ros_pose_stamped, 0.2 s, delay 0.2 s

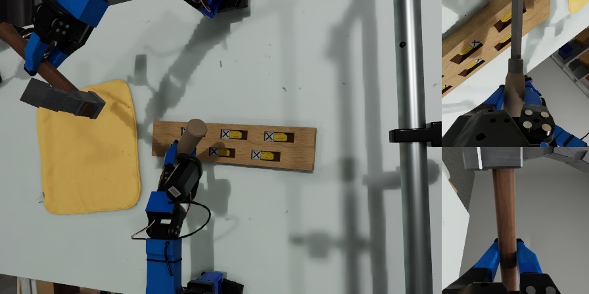R 148 -118 363, 60 80 1, -1 -1 100, 16. L 32 5 144, 6 -80 -59, 80 -32 52, 29. Camera -273 -21 699, 38 2 -93, -92 -3 -38
right_pose: {position: {x: 0.1482, y: -0.1184, z: 0.3634}, orientation: {x: 0.221, y: 0.666, z: 0.677, w: 0.223}}
right_gripper: {position: 0.0162}
left_pose: {position: {x: 0.0318, y: 0.0051, z: 0.1443}, orientation: {x: 0.792, y: 0.410, z: -0.175, w: 0.417}}
left_gripper: {position: 0.0286}

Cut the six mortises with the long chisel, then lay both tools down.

right_pose: {position: {x: 0.1482, y: -0.1184, z: 0.3632}, orientation: {x: 0.222, y: 0.666, z: 0.676, w: 0.223}}
right_gripper: {position: 0.0000}
left_pose: {position: {x: 0.0598, y: 0.0065, z: 0.1728}, orientation: {x: 0.697, y: 0.489, z: -0.237, w: 0.467}}
left_gripper: {position: 0.0000}
